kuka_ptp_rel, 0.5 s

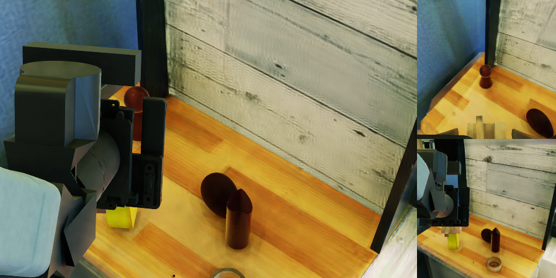R joints 30 84 22 29 -1 -1, 294 177 96, 71 45 -54, 53 -85 -1, 74. Camera 28 -160 627, 51 41 -76, 62 -78 0

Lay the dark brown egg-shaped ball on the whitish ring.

PTP_REL {A1 -6.03, A2 -3.62, A3 11.71, A4 -23.77, A5 -7.64, A6 -6.77}
GRIP(57.9)
